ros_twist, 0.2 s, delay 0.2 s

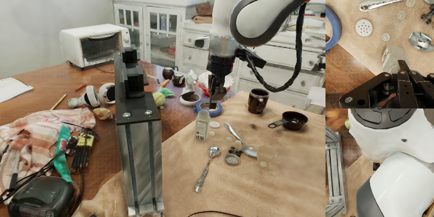R 558 -37 132, 4 3 -100, -53 85 1, 0. Camera 391 552 474, 44 -74 -51, -86 -51 0

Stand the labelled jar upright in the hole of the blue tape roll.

twist: {linear: {x: 0.011, y: 0.007, z: -0.004}, angular: {x: -0.06, y: 0.04, z: -0.19}}
gripper: {position: 0.040}
